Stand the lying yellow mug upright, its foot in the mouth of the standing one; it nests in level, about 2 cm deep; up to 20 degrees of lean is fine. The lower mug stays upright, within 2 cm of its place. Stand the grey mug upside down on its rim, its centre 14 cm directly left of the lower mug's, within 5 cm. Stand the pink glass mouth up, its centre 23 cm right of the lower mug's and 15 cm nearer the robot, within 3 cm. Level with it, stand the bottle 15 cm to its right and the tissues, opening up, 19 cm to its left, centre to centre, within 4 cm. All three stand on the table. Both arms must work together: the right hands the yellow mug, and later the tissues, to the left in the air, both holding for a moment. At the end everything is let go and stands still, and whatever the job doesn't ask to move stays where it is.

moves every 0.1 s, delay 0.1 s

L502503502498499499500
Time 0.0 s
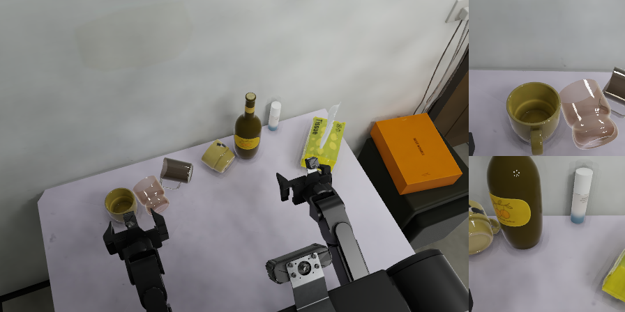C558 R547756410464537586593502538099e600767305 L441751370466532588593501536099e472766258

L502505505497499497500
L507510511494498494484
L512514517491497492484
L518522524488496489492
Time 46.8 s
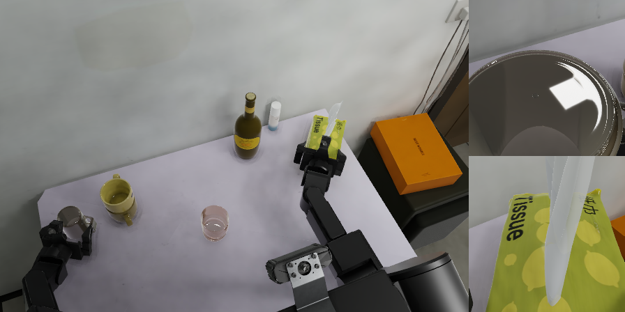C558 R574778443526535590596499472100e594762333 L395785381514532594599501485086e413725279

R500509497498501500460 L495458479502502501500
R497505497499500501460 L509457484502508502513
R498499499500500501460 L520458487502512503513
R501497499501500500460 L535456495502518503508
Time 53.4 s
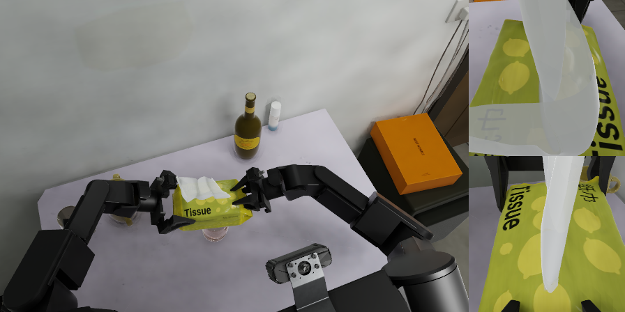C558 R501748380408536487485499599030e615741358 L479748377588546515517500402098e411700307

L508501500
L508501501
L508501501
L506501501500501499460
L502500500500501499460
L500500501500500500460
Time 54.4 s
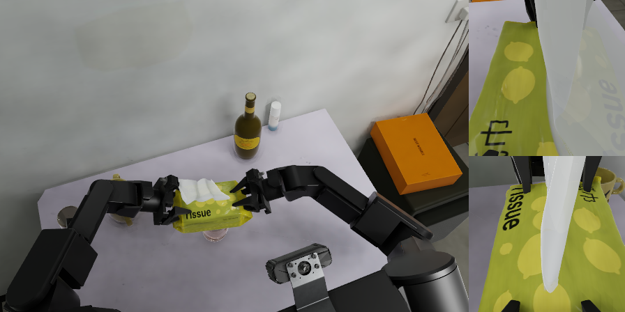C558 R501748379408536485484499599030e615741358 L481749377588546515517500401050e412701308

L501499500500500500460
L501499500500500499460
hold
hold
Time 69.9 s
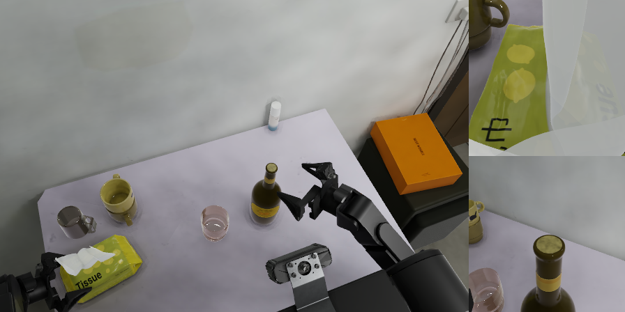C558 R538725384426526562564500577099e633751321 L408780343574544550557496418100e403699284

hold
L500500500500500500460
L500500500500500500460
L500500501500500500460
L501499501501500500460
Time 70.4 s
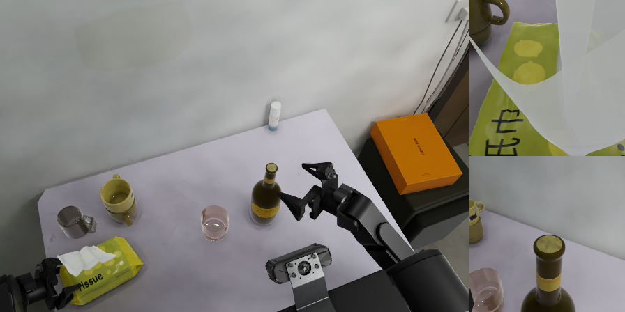C558 R538725384426526561564500577099e633750321 L408781343574544550557496418066e403699284

L501500501501500500460
L501499501500500500460
L502500501500501500460
L501499501501501500460
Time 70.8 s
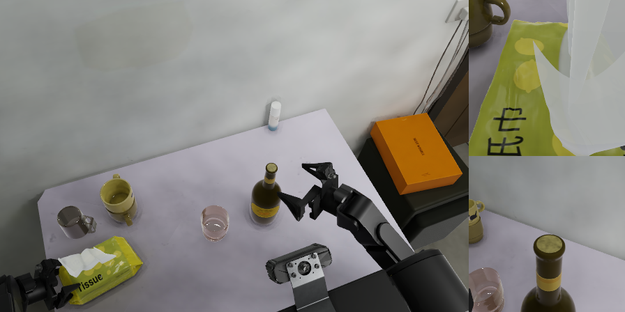C558 R538725384426526561564500577099e633750321 L408780343574545550558497418061e403699284

hold
hold
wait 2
R496503496500499499500
R492506492
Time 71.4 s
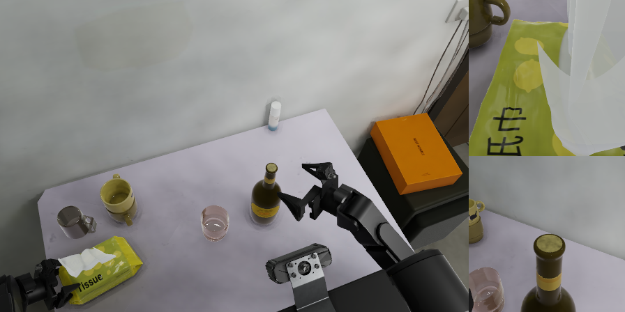C558 R538725384426527561564500577099e633750321 L408780343574544550557497418061e403699284

R481513482500497498460 L503498500
R471520473499495498460 L504496500500501500490
R458525468498492498467 L508491500500503500490
R451527469498490496488 L513487502500505500490
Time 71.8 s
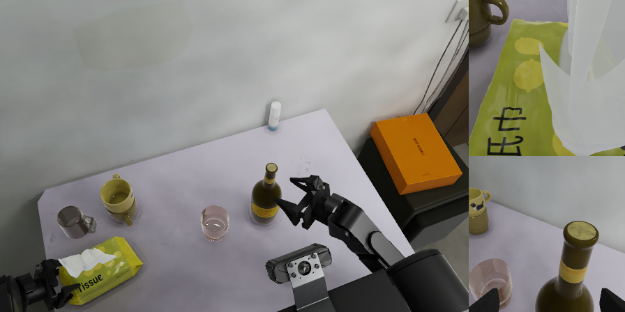C558 R532730377425529560561496579059e629754319 L408780342574545550557497418061e403699284

R444529477497487495500 L523485509501508499490
R441530487496486493500e456515519 L530485515502509499490
R440527496498486492500e452511530 L537489522503511499490
R437526497497485492500 L543491526503512498490
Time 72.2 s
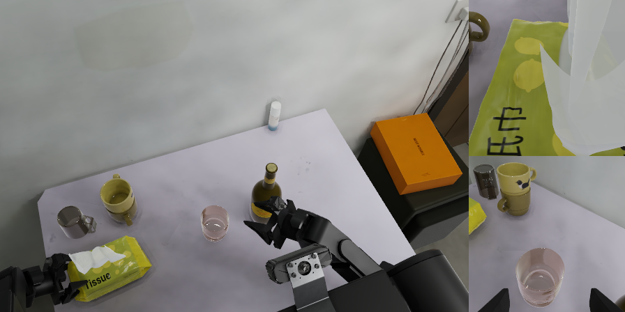C558 R512741368418538544545495589051e615760322 L415777344577547542549497413061e402696284

R437529497497484490500 L548493530503513499490
R436528498497484491500 L550493530503513498490
R436529495497484491500 L542495524502511498490
R437531495497484491500 L535498521502509499490
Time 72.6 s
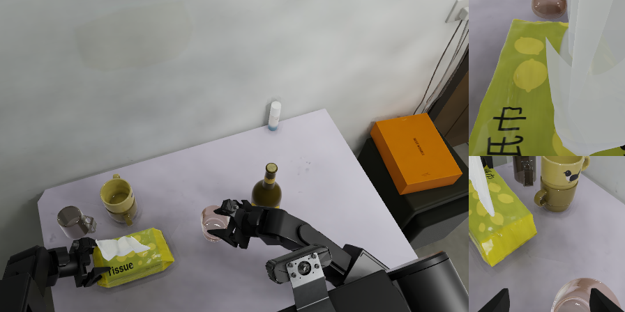C558 R488751366416549524524494597051e597760335 L430776353583546532536498407060e404698291

R438531495496484490500 L525503515502506500490e507510512
R438531497497484490500 L518506510502504500490e506511508
R444526498498486491500 L514506507
R452525498497489491500 L511510503
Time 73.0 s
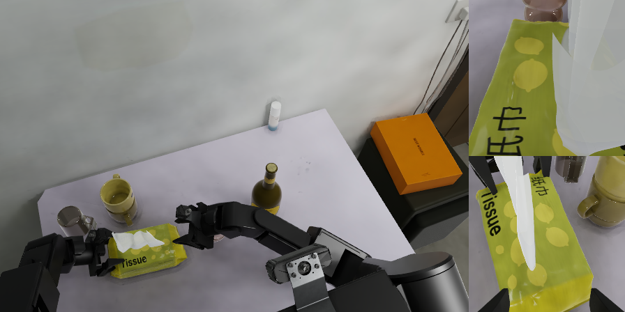C558 R465761363419559503501497600051e578756347 L437778358585546527530500405060e406700295

R467519498498492494500 L508507504
R477514498499494495500 L507505504
R489508499500497497500 L503504503
R494503500 L503503502
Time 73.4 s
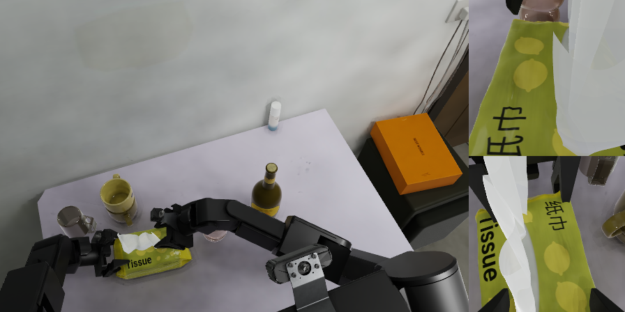C558 R455767363423564493491500600051e567751353 L440780358586545526529500404060e407702296

R495499498 L503502502
R495498498 L504501502
R495498498 L504502502
R495498498 L504501502
R496498499 L503502502
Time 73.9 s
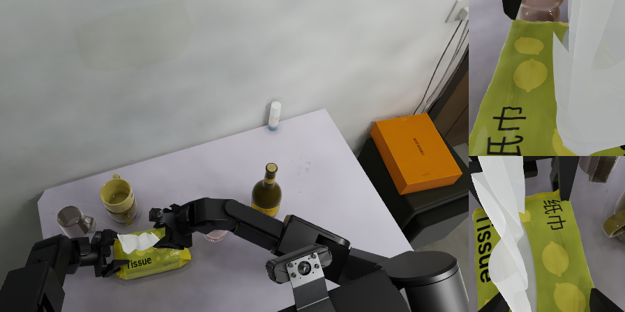C558 R454768363424565493491500600051e566750353 L440780358586545526529500404060e407702296

R498499500 L502501501
hold
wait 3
R499503498
R498507496
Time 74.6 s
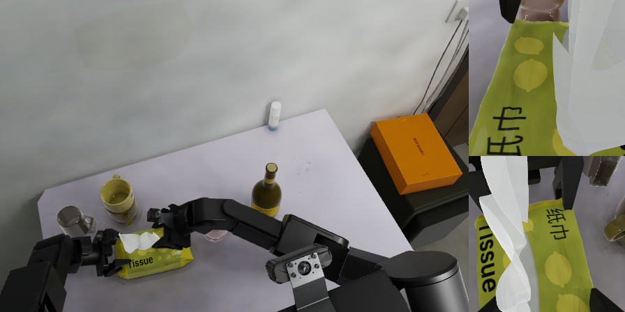C558 R453768363424565492490500600051e565750353 L441780358586544525528500404060e408703297

R498515494
R498521491
R500523492
R501524491e503501500
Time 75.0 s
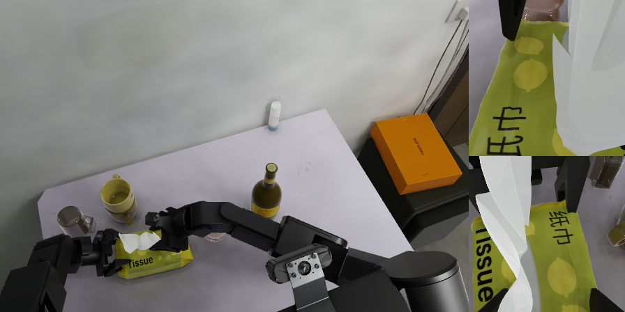C558 R451770362423564493490498599051e564750353 L441780358586544525528500404060e408703297

R502522494e504499503
R505525495500499496500 L501498501
R507524496498500496500 L501497502500500499540
R508524496498500496500 L501497502500500499540
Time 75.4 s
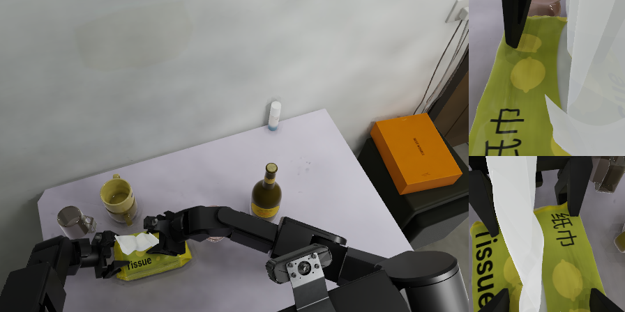C558 R449772361421561494490498599051e564749354 L439782358585546526530499405062e408703297

R508523496498500496500 L501497502501500500534
R508520496498500496500 L501501499500501501513
R509520496498500495500 L501502498
R509519496499500495500 L501501498
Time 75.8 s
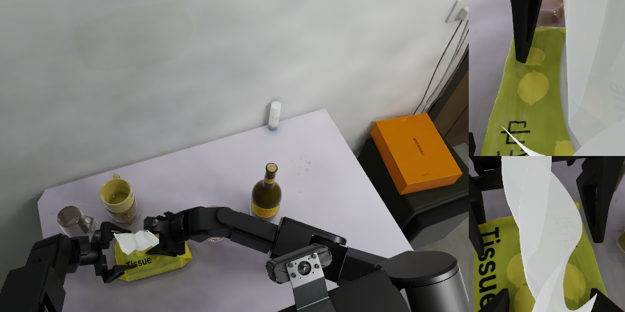C558 R449773361421561493490498599051e564749354 L439780359585544527530500405098e407703297

R509519496499500495500 L501500499
R508518496498500496500 L500498499
R508518496498500496500 L500493499
R508518497498500496500e505499503 L499488499
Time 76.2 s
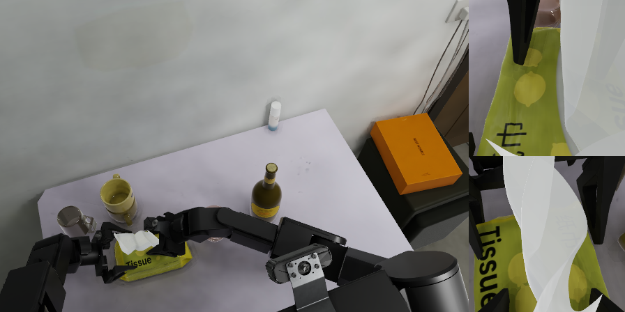C558 R449774360421561493490498599051e564749354 L440780358586545526529499404098e407702297

R508518497498500496500e506498504 L497481500
R509518499500500495500 L493475502
R509514502500501496500 L488470502
R508512502499501497500 L485470498
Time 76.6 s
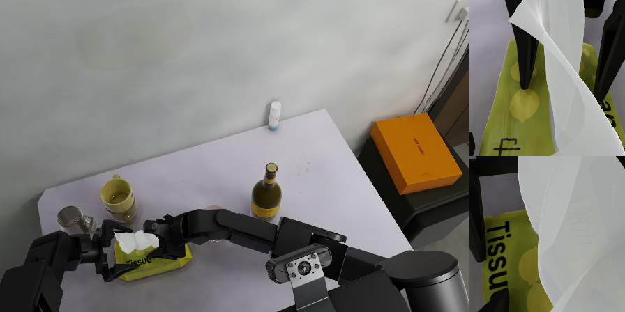C558 R449775359422562492489499599051e564749355 L441775358586545525528499404099e406700295

R507511502 L477469494
R508511502 L473465494
R508511502 L471468493
R507511502e506497506 L474472493
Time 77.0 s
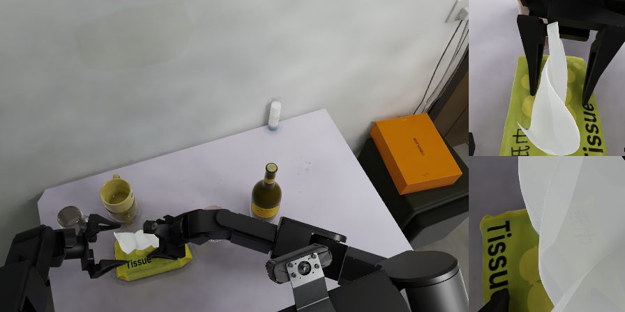C558 R449775359422562492489499599051e564749355 L434763357586544525528499404099e403693291

R507509502e506496507 L481482493
R507505504 L486489494
R507496506 L491495495
R507490506 L493497496
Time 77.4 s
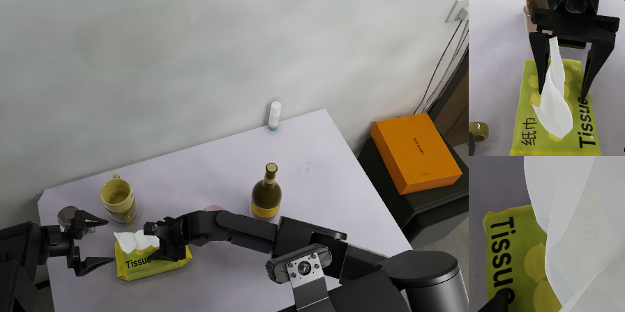C558 R450776358423564491489500599052e564748356 L429757356586544526528500404099e402689289

R509479506 L493498496
R510467506 L493498496
R514455506501500504500 L493498496
R516448506501500505500 L493498497
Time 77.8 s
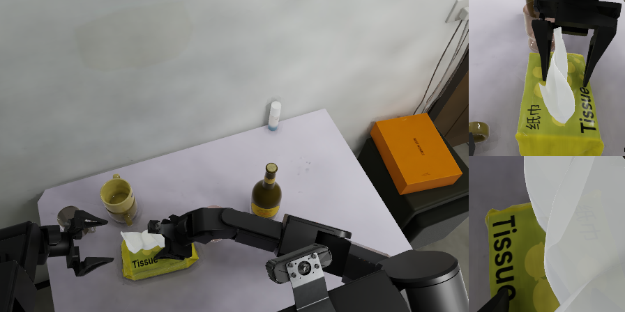C558 R455774358428568491489501599052e568748357 L429757356586544526528500404099e402689289

R518442505502500507500 L495498498
R518439502502500507500 L498499499
R517444502502499507500
R513449502502499507500
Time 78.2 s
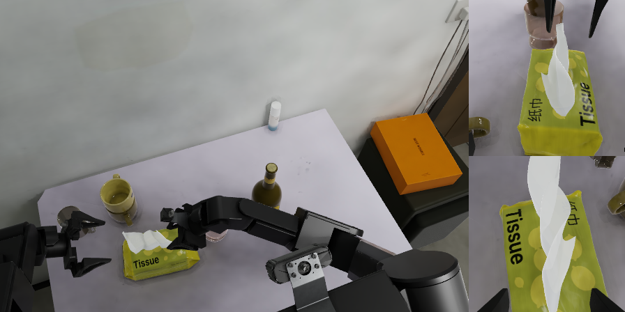C558 R465760360428569491490502600052e575747359 L427756355586545526529500404099e402688288

R508460503502499506500
R504466502502499506500
R500475501502500505500
R498478501502500505500
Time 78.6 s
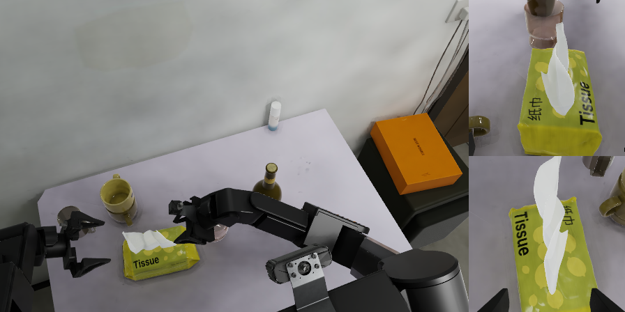C558 R469753360427568491490502599052e578746361 L427756355586545526529500404099e402688288

R497481501501499505500
R497482501501499504500
R497483502501500504500
R497482502502500504500
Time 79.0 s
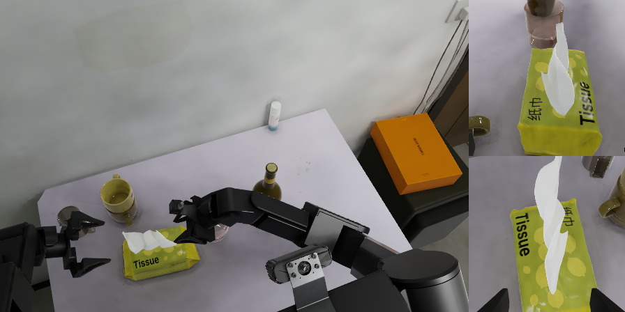C558 R469752360427567491490502599052e578746361 L427756355586545526529500404099e402688288

R498486500501499504500
R498491499
R499497500
hold
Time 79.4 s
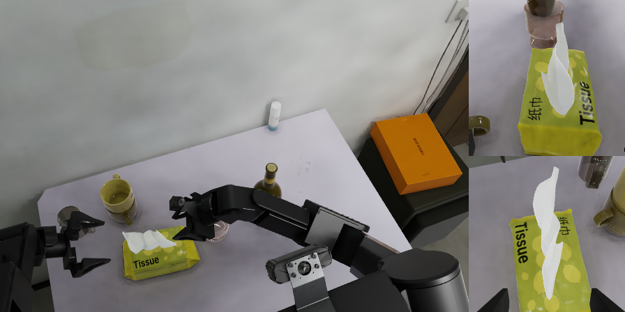C558 R468748361424565492490500599052e578746362 L427756355586545526529500404099e402688288

hold
hold
hold
hold
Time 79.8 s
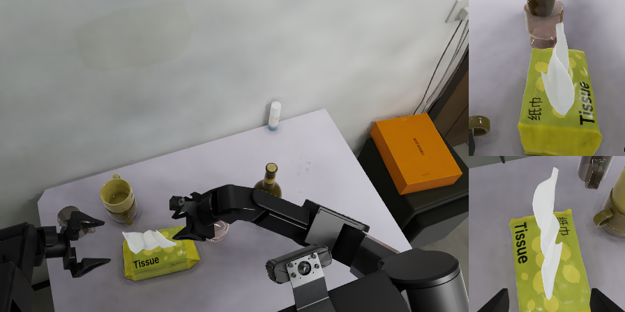C558 R468748361424565492490500599052e578745362 L427756355586545526529500404099e402688288

hold
hold
hold
hold
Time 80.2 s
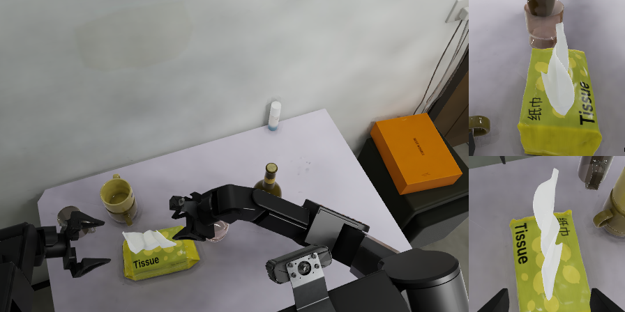C558 R468748361424565492490500599052e578745362 L427756355586545526529500404099e402688288

hold
hold
hold
hold
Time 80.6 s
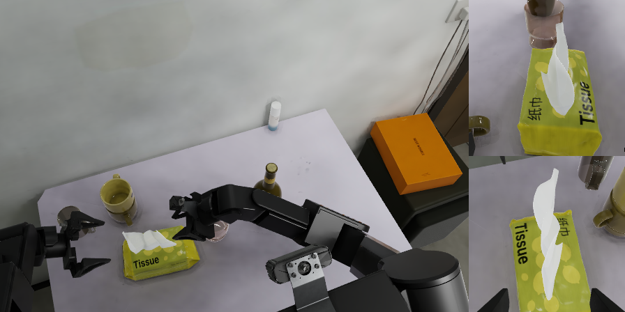C558 R468748361424565492489500599052e578745362 L427756355586545526529500404099e402688288

done
